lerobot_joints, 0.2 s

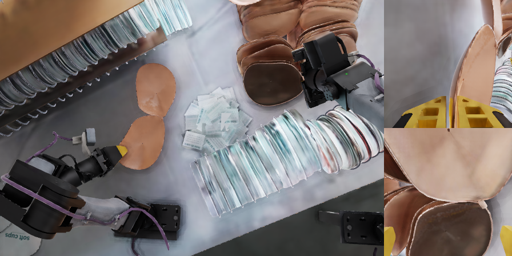R joints 27 103 70 -30 0 96, 380 -116 89, 41 20 -89, -83 -31 -46, 92. L joints 64 100 39 -63 52 53, 178 382 54, 56 -65 -52, 16 -53 83, 5. Camera 54 20 932, 21 18 -96, 4 -98 -17
{"right_j1.pos": 27.0, "right_j2.pos": 102.7, "right_j3.pos": 70.0, "right_j4.pos": -29.8, "right_j5.pos": 0.4, "right_j6.pos": 96.2, "right_grip.pos": 99, "left_j1.pos": 64.5, "left_j2.pos": 100.0, "left_j3.pos": 39.5, "left_j4.pos": -62.6, "left_j5.pos": 51.5, "left_j6.pos": 53.1, "left_grip.pos": 5}

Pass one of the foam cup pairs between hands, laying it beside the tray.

{"right_j1.pos": 27.0, "right_j2.pos": 104.3, "right_j3.pos": 67.5, "right_j4.pos": -25.7, "right_j5.pos": 0.1, "right_j6.pos": 97.0, "right_grip.pos": 100, "left_j1.pos": 64.5, "left_j2.pos": 101.5, "left_j3.pos": 38.6, "left_j4.pos": -59.9, "left_j5.pos": 51.3, "left_j6.pos": 53.1, "left_grip.pos": 0}
